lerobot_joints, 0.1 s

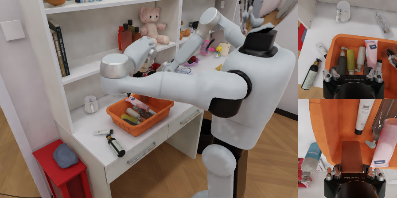R joints 41 69 -116 95 -34 -14 -35, 644 -163 128, 69 -1 -73, 1 100 0, 62. L joints -27 -60 66 -92 -163 19 -78, 556 43 242, 33 -2 -94, 5 -100 3, 75. Camera -159 778 835, 54 -66 -53, -78 -63 0
{"right_j1.pos": 40.7, "right_j2.pos": 69.2, "right_j3.pos": -115.9, "right_j4.pos": 94.5, "right_j5.pos": -33.9, "right_j6.pos": -14.3, "right_j7.pos": -35.0, "right_grip.pos": 61, "left_j1.pos": -26.9, "left_j2.pos": -60.2, "left_j3.pos": 65.6, "left_j4.pos": -92.5, "left_j5.pos": -163.1, "left_j6.pos": 19.1, "left_j7.pos": -77.6, "left_grip.pos": 74}

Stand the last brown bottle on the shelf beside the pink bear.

{"right_j1.pos": 44.5, "right_j2.pos": 67.3, "right_j3.pos": -114.3, "right_j4.pos": 97.2, "right_j5.pos": -34.0, "right_j6.pos": -12.3, "right_j7.pos": -36.6, "right_grip.pos": 37, "left_j1.pos": -26.9, "left_j2.pos": -60.2, "left_j3.pos": 65.6, "left_j4.pos": -92.5, "left_j5.pos": -163.1, "left_j6.pos": 19.1, "left_j7.pos": -77.6, "left_grip.pos": 73}
